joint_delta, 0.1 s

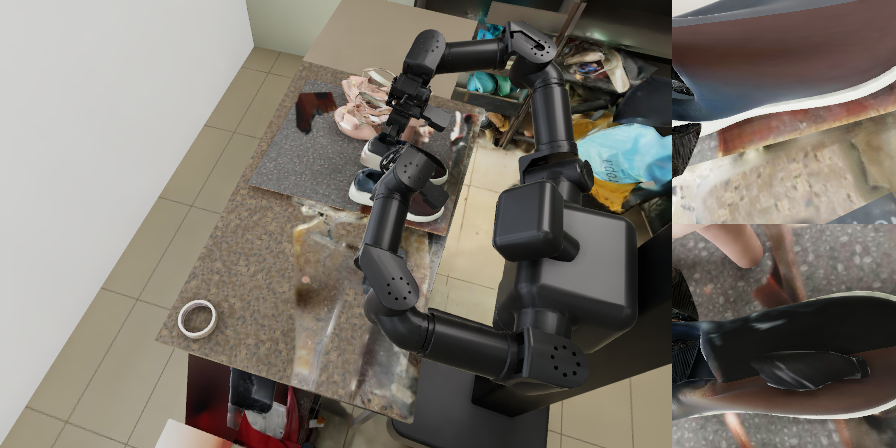R joints 40 -116 -45 -93 5 -60 75, 425 -384 103, 11 -14 -98, 14 98 -13, 14. L joints -104 5 -91 -93 -12 -15 -76, 411 -181 110, 31 -22 -93, 27 95 -14, 22. Camera 297 515 1101, 17 -49 -86, -94 -33 0

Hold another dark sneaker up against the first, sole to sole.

R504501501498504502497486 L503499497499498501501478
